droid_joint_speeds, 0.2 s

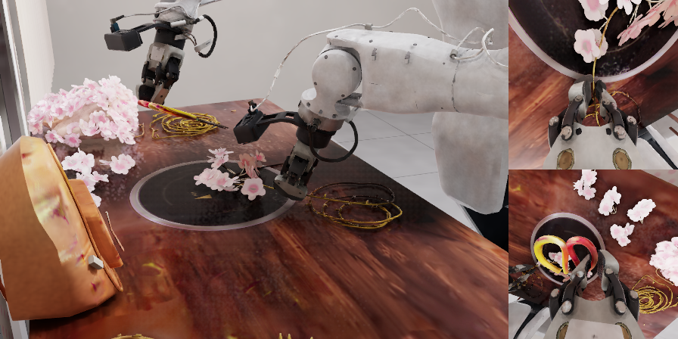R joints -23 -35 22 -86 -13 9 60, 529 -283 152, 38 21 -90, 33 -94 -8, 12. L joints 47 -78 -19 -88 46 24 -65, 346 -60 33, 20 -30 -93, -66 -75 10, 4. Camera 747 725 438, -36 -85 -38, -92 39 0

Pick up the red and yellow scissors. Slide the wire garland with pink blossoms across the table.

[-0.39, 0.58, 0.24, -0.82, 0.24, 0.43, -0.76, 1.00, 0.14, -0.01, -0.13, -0.05, 0.10, 0.61, 0.02, 1.00]
